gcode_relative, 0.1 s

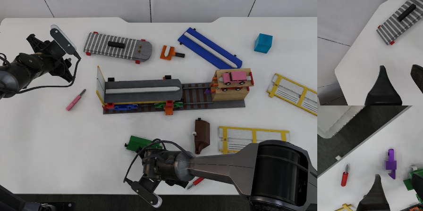R 131 -6 61, 11 -8 -99, 60 80 0, 55. L 473 306 163, 69 -5 -72, -58 -63 -51, 45. Camera 11 5 845, 38 0 -92, -2 -100 -1

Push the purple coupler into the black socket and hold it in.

T2 G91 G1 X-12.1 Y17.1 Z-11.8 A-0.4 B0.7 C2.7 S45.1
